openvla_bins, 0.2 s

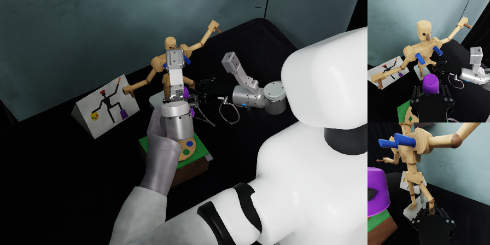R 28 -105 1389, -89 -15 42, 38 -75 54, 16. L -8 -64 1244, 3 -23 97, 99 -10 -5, 53. Camera 1118, 1 -62 -79

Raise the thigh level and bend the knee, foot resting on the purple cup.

133 118 122 130 129 128 0 128 128 128 128 128 128 149
